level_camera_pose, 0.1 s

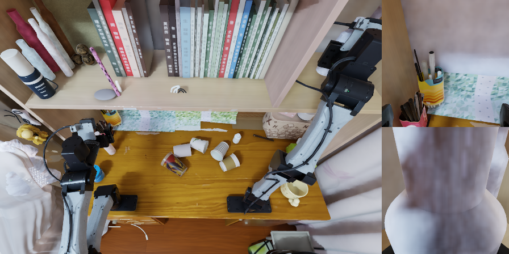R 460 319 499, 43 13 89, 90 -3 -43, 51. L -377 614 396, -13 22 97, 99 0 13, 86. Camera 911, 1 84 54, 100 -1 0
R615580375543513589590497457051 L406653349487522597599500513086

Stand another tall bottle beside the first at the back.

R615582388544511589590500456009 L406653349488522597599500512087
